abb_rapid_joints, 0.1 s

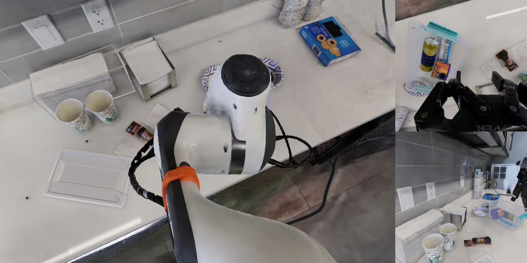R joints -2 -26 -11 -151 -2 139 -11, 438 -90 233, 24 1 -97, 1 100 1, 65. Camera 159 14 863, 39 -8 -92, -20 -98 0
MoveAbsJ [-2.1,-26.4,-10.9,-150.8,-1.7,138.6,-11.0], vmax, fine, tool0;
g_MoveTo 64.6;

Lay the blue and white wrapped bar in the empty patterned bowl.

MoveAbsJ [-5.5,-17.7,-10.6,-144.3,-4.2,136.0,-5.5], vmax, fine, tool0;
g_MoveTo 43.4;
